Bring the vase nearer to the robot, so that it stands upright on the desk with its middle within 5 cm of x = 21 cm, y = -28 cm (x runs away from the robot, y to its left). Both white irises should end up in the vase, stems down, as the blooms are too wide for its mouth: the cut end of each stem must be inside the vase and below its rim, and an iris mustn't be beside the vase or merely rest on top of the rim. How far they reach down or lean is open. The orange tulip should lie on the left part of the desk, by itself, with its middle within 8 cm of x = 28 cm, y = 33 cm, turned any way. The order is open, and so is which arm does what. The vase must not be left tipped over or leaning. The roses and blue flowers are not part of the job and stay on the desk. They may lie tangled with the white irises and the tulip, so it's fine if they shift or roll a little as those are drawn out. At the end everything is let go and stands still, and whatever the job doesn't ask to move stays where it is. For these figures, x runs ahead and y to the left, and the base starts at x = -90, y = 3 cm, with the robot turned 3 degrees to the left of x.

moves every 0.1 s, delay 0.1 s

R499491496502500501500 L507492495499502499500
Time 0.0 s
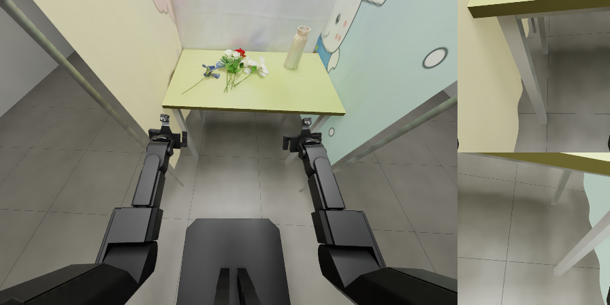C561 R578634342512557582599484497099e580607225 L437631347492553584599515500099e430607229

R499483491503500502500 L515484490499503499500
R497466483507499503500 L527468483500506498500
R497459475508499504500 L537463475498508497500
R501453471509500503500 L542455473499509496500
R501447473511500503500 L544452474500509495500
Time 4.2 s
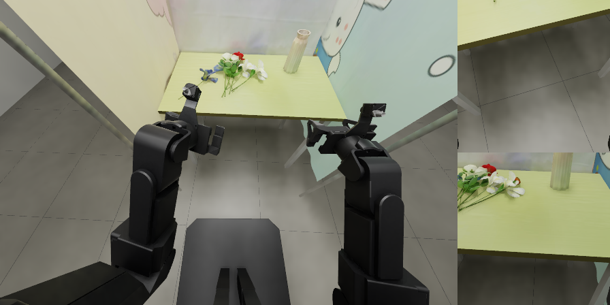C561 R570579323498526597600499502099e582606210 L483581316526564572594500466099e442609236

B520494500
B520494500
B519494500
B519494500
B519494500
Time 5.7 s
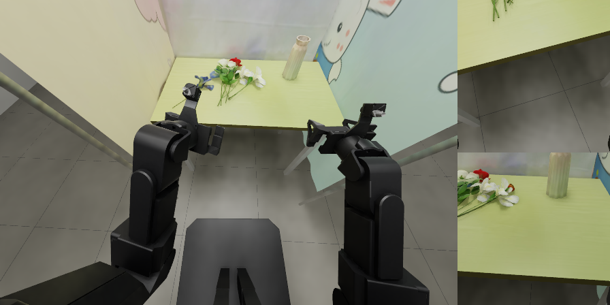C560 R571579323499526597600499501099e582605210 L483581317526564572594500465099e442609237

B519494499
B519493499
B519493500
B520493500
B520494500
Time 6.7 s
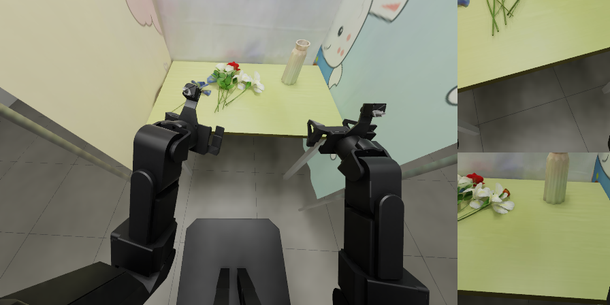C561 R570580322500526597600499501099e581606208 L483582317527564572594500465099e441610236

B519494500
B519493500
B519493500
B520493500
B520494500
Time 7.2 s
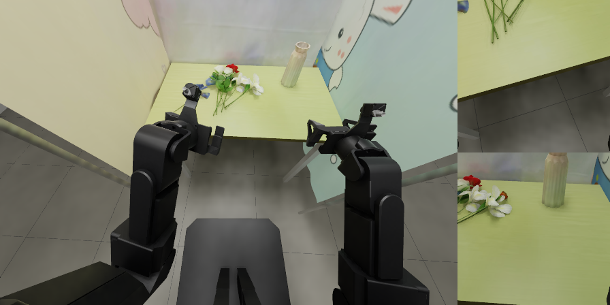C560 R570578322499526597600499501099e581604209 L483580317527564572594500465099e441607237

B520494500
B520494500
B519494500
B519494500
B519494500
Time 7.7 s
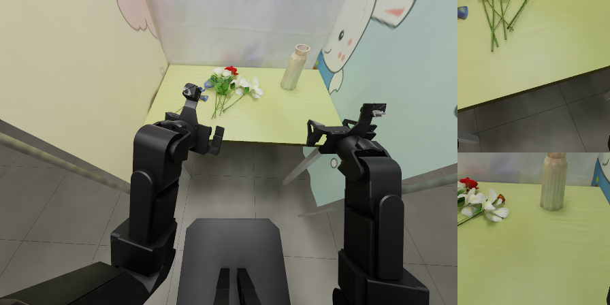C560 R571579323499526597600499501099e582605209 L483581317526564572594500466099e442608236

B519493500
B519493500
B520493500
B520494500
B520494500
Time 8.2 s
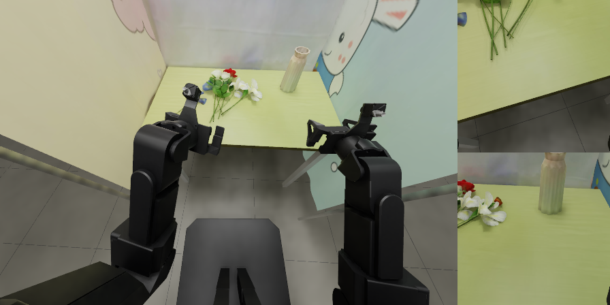C560 R571579321499526597600499501099e582605208 L484580316527564572594500465099e442608236

B519494500
B519494500
B519494500
B519494500
B520494500
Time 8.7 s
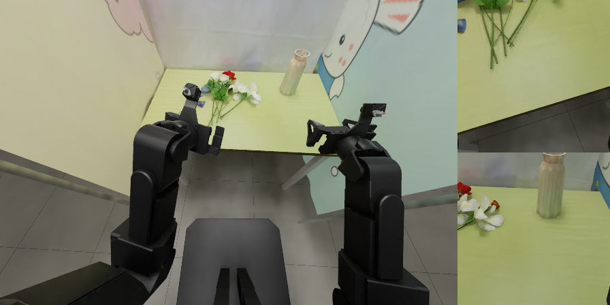C560 R571577325499526597600499502099e582604211 L483579319526564572594500466099e442607238

B520493500
B520493500
B519493500
B519494500
B519494500
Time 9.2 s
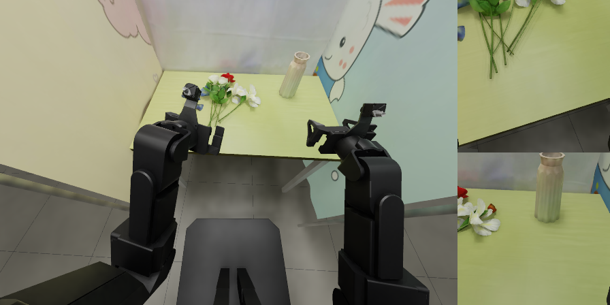C560 R568575322499526597600499501099e579601208 L481577316526564572594500465099e439604236

B519494500
B520494500
B520494500
B520494500
B519494500
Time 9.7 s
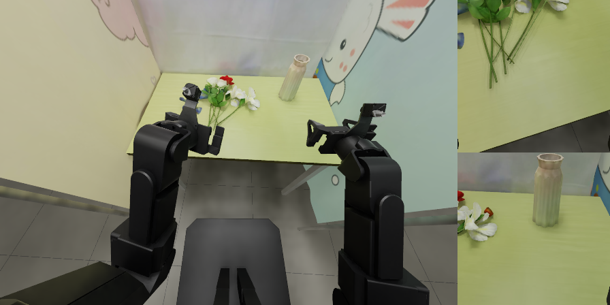C560 R571578321499526597600499501099e582604208 L483580316526564572594500465099e441607235

B519493500
B519493500
B519493500
B520494500
B520494500
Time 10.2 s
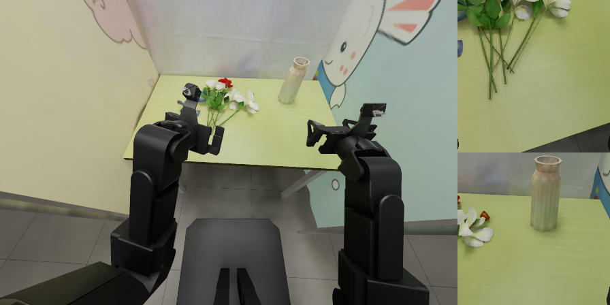C560 R573579322498526597600499502099e585606209 L486581316526564572594500466099e444609235

B520494500
B519494500
B519494500
B519494500
B519494500
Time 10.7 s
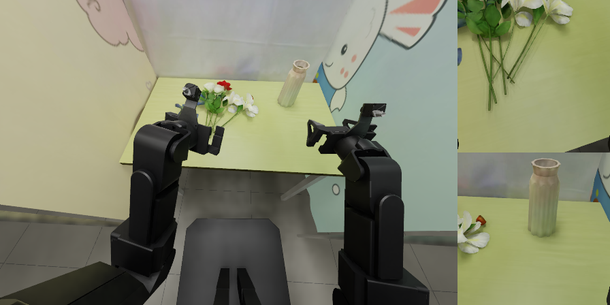C561 R572579323500526597600499501099e582605209 L484581317527564572594500465099e442608237

B520493500
B520493500
B520493500
B519494500
B519494500
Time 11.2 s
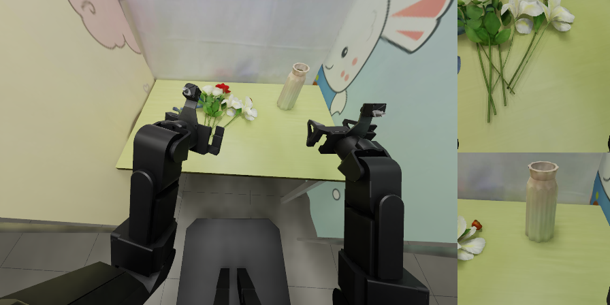C561 R570580321499526597600499501099e581606208 L483582316526564572594500465099e441610235

B519494500
B519494500
B520494500
B520494500
B520493500
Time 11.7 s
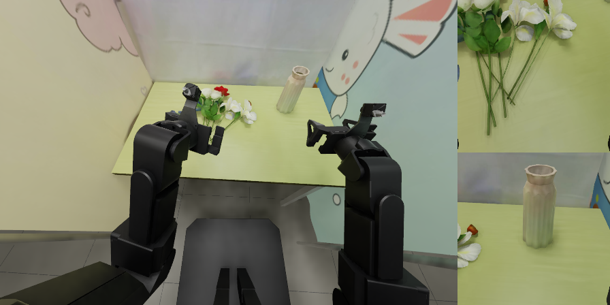C560 R570579321500526597600499501099e581605207 L483581316527564572594500465099e441608235

B519493500
B519493500
B519494500
B519494500
B520494500
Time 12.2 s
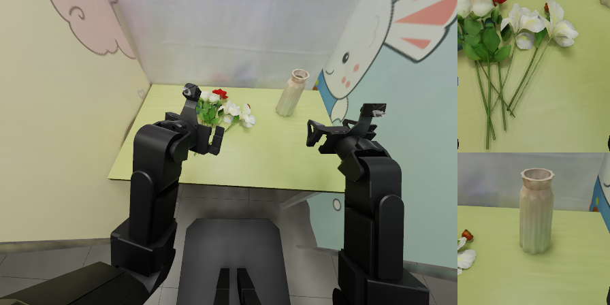C560 R566580319500526597600499501099e577606206 L479582314527564572594500465099e437609234

B520494500
B520494500
B520494500
B519493500
B519493500
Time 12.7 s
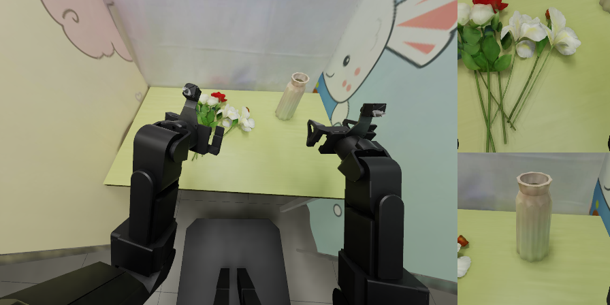C560 R569578323500526597600499500099e579605209 L482580318527564572593500464099e439608238

B514495500
B510496500
B505498500
hold
hold
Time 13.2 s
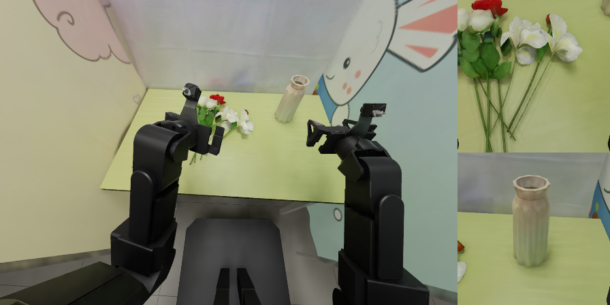C561 R570580320499526597600499501099e580606207 L482581315527564572594500465099e440609235

hold
R500506509501500500500 L503505506497502502494
R499511519502501500500 L506510511495504503494
R497521529501502501500 L508514518494505505485
R494524535501502502500 L509519519492506506489
R491527535500502502500 L509520519492506506495e460480543
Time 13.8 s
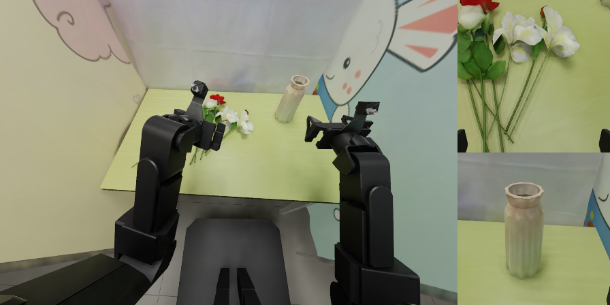C561 R571582327502521598600497498099e580607211 L485584319529569566592500460084e439607241

R490527535499502502500 L506521520492506509488e457475546
R490527536500501502500 L507522520492507510488
R490526537501501502500 L510521521491507507494
R492521523 L505515513494504504500
R490521523498501502500 L500516516495502507488
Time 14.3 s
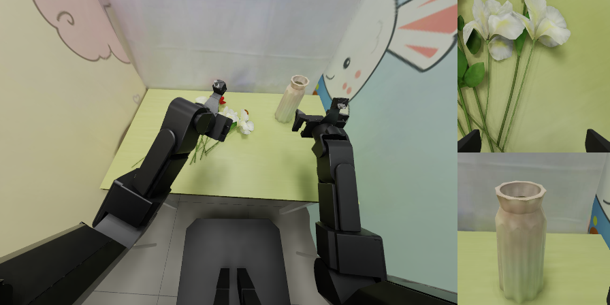C561 R570591342506518598600498494099e575609223 L491592327530580552585502448069e426598260

R490520529501502502500 L507520518492505507488e495483527
R487523534 L509521521491506507494
R488521526499500502500 L504520526492505508488
R491518519 L509526525489507508488e501476534
R491513513 L509522520492505506494e498475532
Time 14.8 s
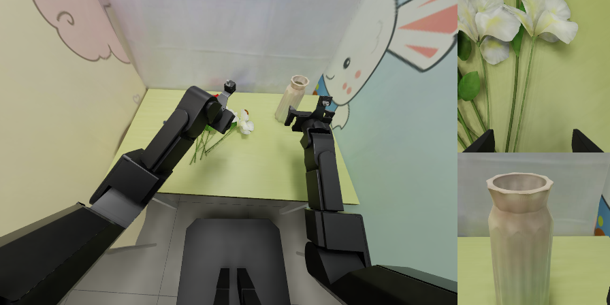C561 R570598354509515598600499491099e572609231 L496603336527590535578501437044e425590274

R490507508 L504517522495504508489
R491503504 L502519518492504507488
R491502504 L505523517491504507494
R491503504 L507513513495503504500e503477523
R491503504 L506509511496503503490e499475523
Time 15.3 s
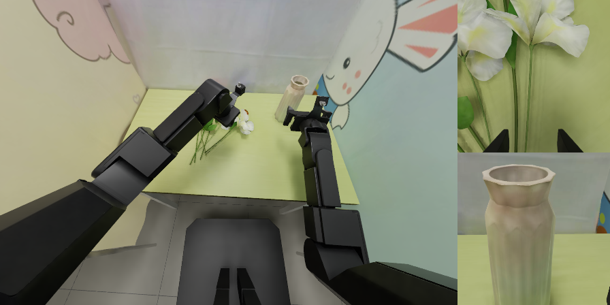C561 R569600355509516598600499491099e571609233 L500609344522595524573501431032e428581285

R493501502 L497510512497503506490
R497500501 L497511511496501504494
L501511506497501503500e502484513
L506507504497502501500e502481515
L500504508499502504500
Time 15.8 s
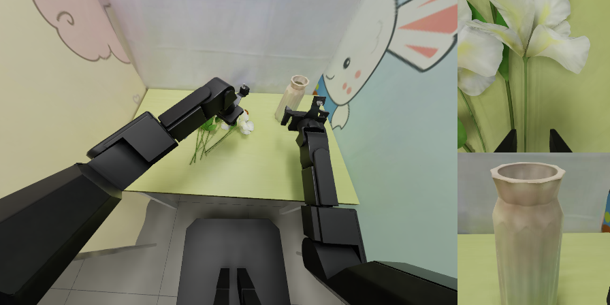C561 R567600356508516598600500491099e570609233 L503613347519597517568500427021e429572293

L497506509498500503500
L500509506498501503500
L503505503e502484511
L504501501e500485510
L496498504502501503500
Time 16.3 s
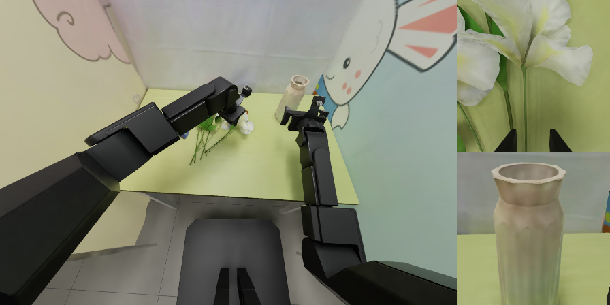C561 R567600356508516598600500492099e570609234 L504615349517598514567499426021e430567297

L494501502
L496502501
L498501501
L498501501
L498501500
L498501500
hold
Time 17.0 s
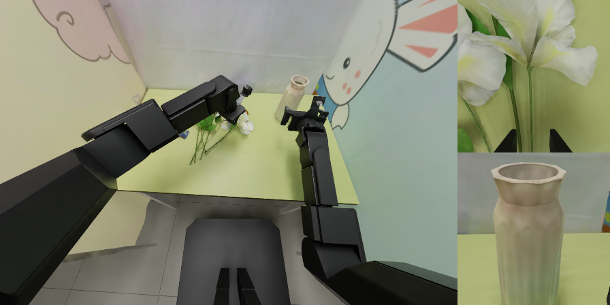C561 R567600356508517598600500492099e570609234 L503614350516598515567500426021e430565298

hold
hold
R500502511 L501509500
R500505521 L501519499500499500500
R500506532 L501529499
R500509535500499500500 L503540495497499500500e509507499
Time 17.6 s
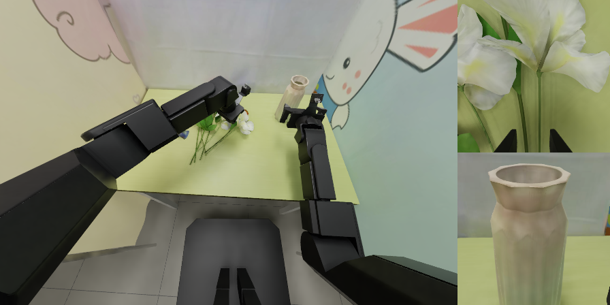C561 R567601363508516598600500491099e570608240 L502618352516597518569502427021e430566298

R501509524 L504531494497499501500e508503501
R503511523 L504525497
R504510527 L508524501
R505507529 L508525499
R505504523 L505523496
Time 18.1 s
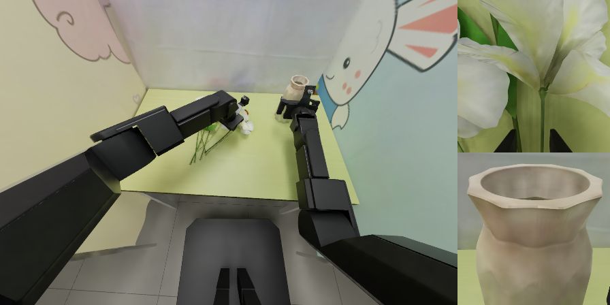C561 R568603377508515599600500492099e570605252 L503631353516597517569501428021e434568298

R505507515 L504516497
R505508512 L504512498
R505504507 L506508497
R505501502 L505506495
R505500500 L504505495
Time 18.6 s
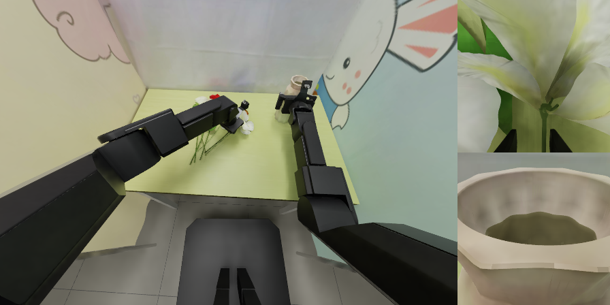C561 R568605382508516598600500492099e570602258 L503634353515597517570501429021e436569298

R505500499 L505504495
R505501499500500499460 L504504496499501500478
R505500499500500499460 L504504496499501500478
R503501499499500500460 L504503496499501499492
R503500500500500500460 L503503497
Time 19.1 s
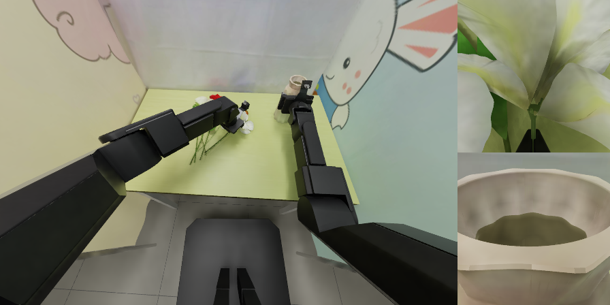C561 R567605383507516598600500492078e570602258 L504635353516597516569501428000e436569298

R503500500500500499460 L501502498
R503501499500500499460 L501501499
R503493499 L507496498501500499500
R503488499 L514492497502500498500
R502484500 L523486493503501497500
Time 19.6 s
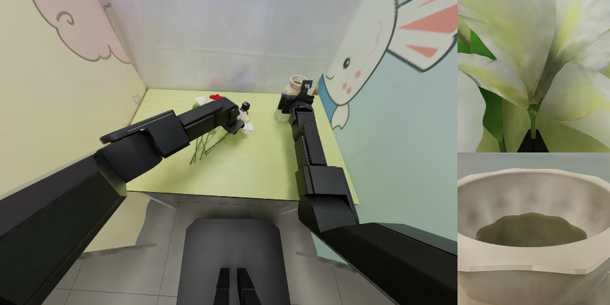C561 R568605382507517598600500493078e571602258 L505635352516597516570501429000e437569298

R501480500 L530482490504502496500
R501481501 L525471493504502494500
R501484501503500500490 L515465496504502494500
R501488501 L507464501505501495500
R501488501 L500475504504500497500
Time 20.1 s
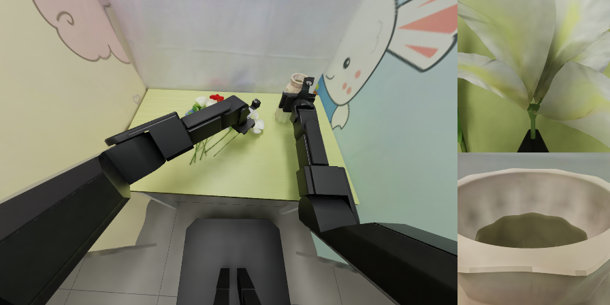C561 R568603382507519598600500493078e571602258 L515627348521596520569500427000e438571297

R501488501 L498479505503500498500
R501489501 L498479505503499498500
R501491501 L499477506504499497500
R501494501 L498478507504500497500
R501496501 L497480507504500498500e492488506
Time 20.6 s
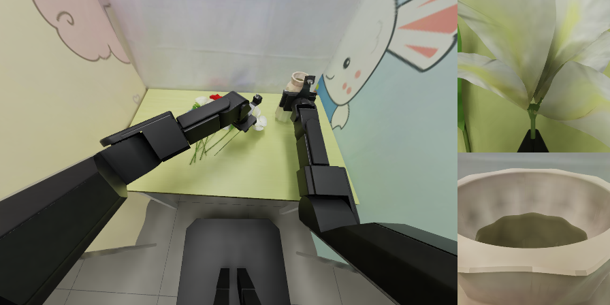C561 R568601382507518598600500493078e571602258 L516621347524595522569499428000e436570297

R501497501 L496480508503500498500e492487507
L497481507503501499500
L499483505503500499500
L499484504503500499500
L498486505
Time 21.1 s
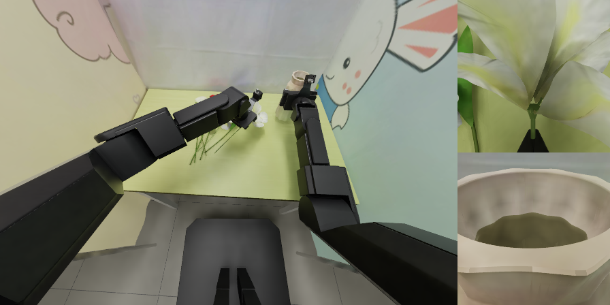C561 R568600382507517598600500493078e571602258 L516617347526594524569499427000e435568298

L497488507
L496490507
L496490507
L496490507
L496490507
L497492505
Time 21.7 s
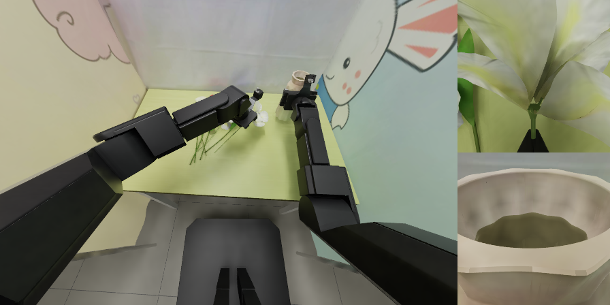C561 R568600382507517598600500493078e571602258 L516615348526593525569500427000e434567298

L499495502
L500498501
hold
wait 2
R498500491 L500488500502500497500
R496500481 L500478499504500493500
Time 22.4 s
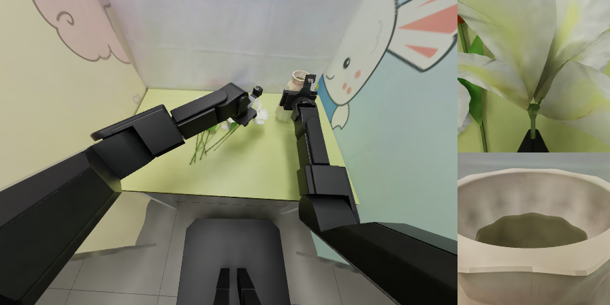C561 R568599382507517598600500493078e571603256 L515613349527593526569500428000e432566298

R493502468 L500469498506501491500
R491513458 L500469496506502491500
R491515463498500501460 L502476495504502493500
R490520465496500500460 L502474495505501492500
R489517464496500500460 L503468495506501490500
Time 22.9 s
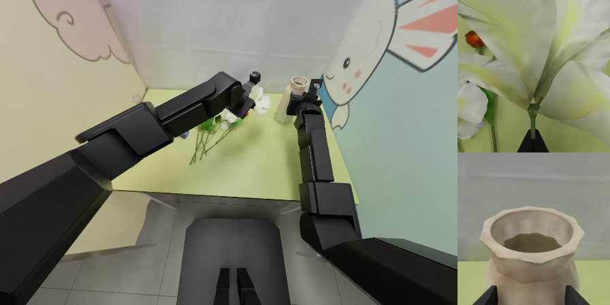C561 R568597369508514599600499492025e571606246 L515598349539585535568499427000e426566297

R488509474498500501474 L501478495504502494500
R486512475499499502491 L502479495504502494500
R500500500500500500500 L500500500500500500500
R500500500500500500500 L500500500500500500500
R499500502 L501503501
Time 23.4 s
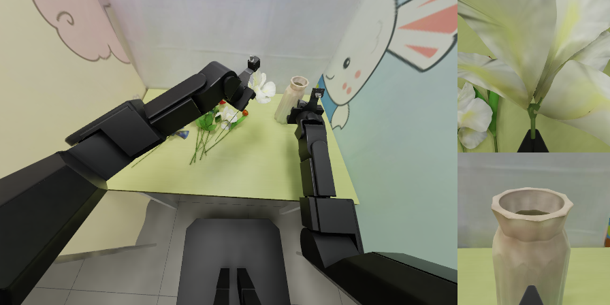C561 R566595363508512599600499492000e570608239 L514590349546580539568498426000e423565296

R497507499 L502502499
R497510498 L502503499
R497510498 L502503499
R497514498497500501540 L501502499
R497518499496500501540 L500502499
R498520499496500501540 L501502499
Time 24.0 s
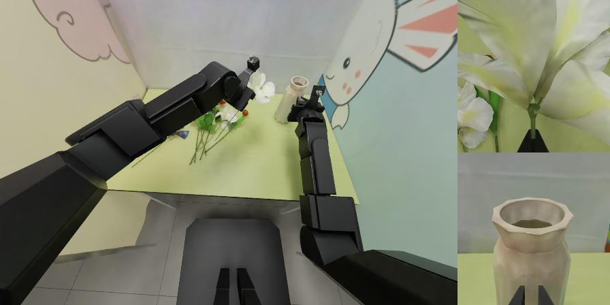C561 R566594363508512599600499492029e570608241 L514590349546579540568498426000e423565296

R498524499495500501540 L500502499
R498526499494500501540 L501502499
R498525500494500501540
R498525508495500501526
R499524516496500501512
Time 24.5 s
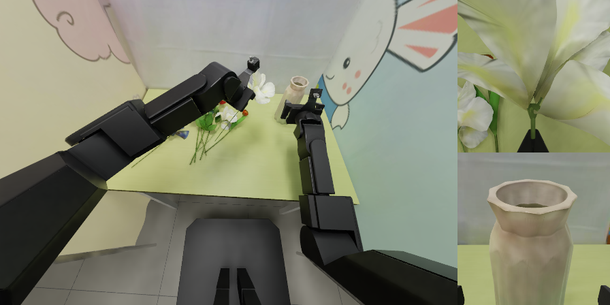C561 R567600364508516598600498492097e570607243 L514590349546580540568498426000e423565296

R500521527496500501500
R500518531
R499516521
R499518515497500501500
R499518513
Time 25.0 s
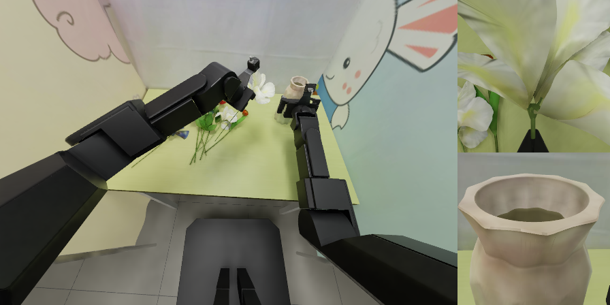C561 R568603374509516598600499492098e570605251 L514590349546580539568498426000e423565296

R498515511497500501500
R498510510
R498512509
R498512507497500501500
R498511503497500501500
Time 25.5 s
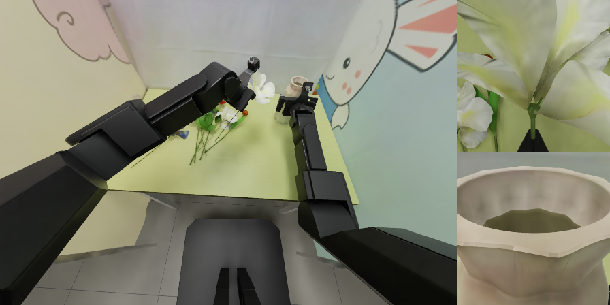C561 R568605380509517598600499491098e570604255 L515590349546580539568498426000e423565296

R497510500498500501460
R497510500498499501460
R497509500498499501460
R499509499498500501460
R499509499498500500460
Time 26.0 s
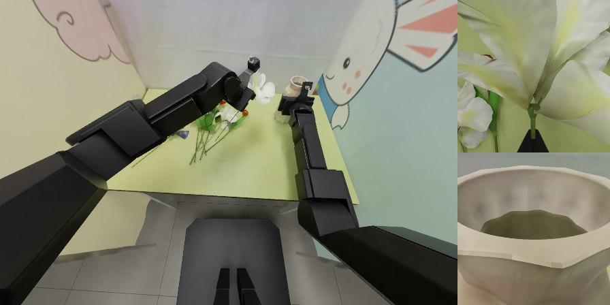C561 R568605380508516598600499492078e570603256 L515590349546580539568498426000e423565296

R498508499498500500460
R499498499
R500487499
R500487498
R500488498
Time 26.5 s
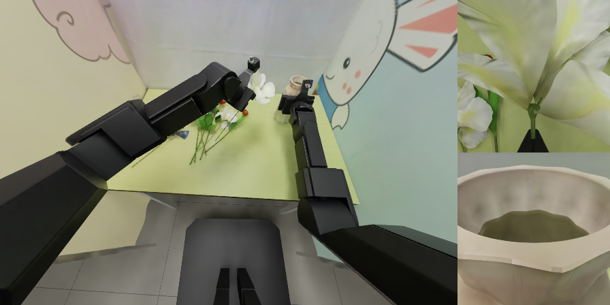C561 R568605381508521598600500492078e570603257 L515590349546580539568498426000e423565296

R500490498
R499489499
R499489499
R499490498
R500491499
R500495499
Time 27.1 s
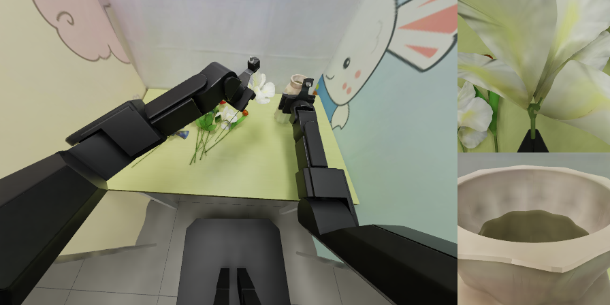C561 R568603381508519598600500492078e570603257 L515590349546580539568498426000e423565296

hold
hold
hold
hold
hold
hold
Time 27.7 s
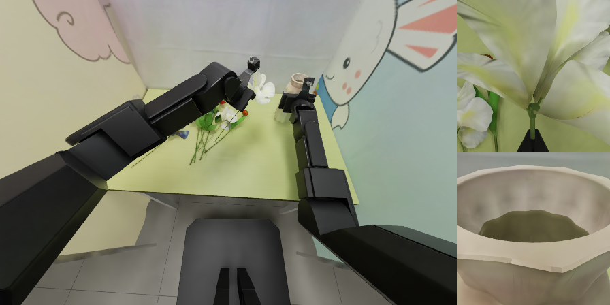C561 R568602380508519598600500492078e570603256 L515590349546580539568498426000e423565296

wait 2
R498499491 L505492501502500497500
R497498481 L509485501504500495500
R495497470 L512480500505501493500
R493496465 L514476500506502492500
R492493474 L510480499504501494500
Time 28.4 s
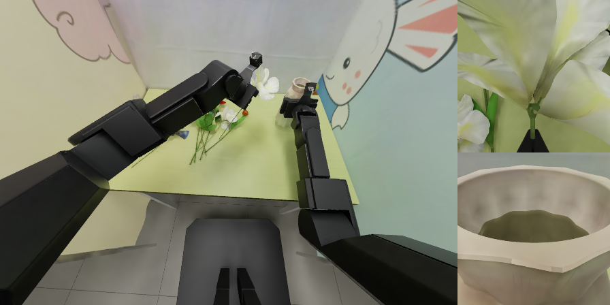C561 R568603370509520598600499491078e570606248 L518585350552574543567496426000e425565296

R490493476 L511479499505501493500
R489494474 L513475500506501492500
R488499470 L515472499506501491500
R488505470 L516472499507502491500
R490507484 L515472499507501491500
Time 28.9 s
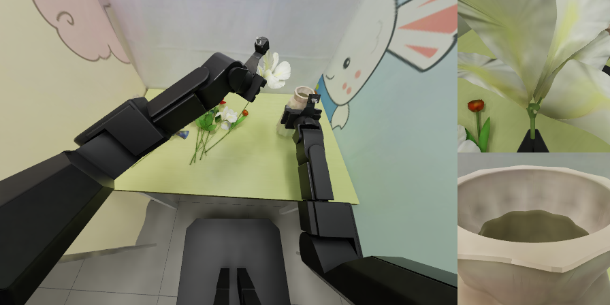C561 R565603356509519598600499491078e569609236 L525575350561563548565494425000e427566297

R492509495 L514473500507501491500
R494509502e503499501 L515472499507501490500
R494511502e504499502 L514473498506501491500
R494512502 L514474498506502491500
R498509502 L514474499506501491500e512508499
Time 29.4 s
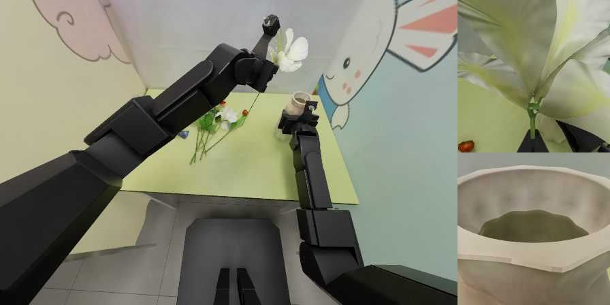C561 R563604355509517598600500491078e569609232 L532563351570547553563493423000e431567297

R500508501498499500522 L513474499506501492500e513508499
R500507501498499500522 L515475498505501490500
R500507501498500500520 L514476499506501491500
R500507501 L512477500506501491500
R499505491 L513477500506501492500
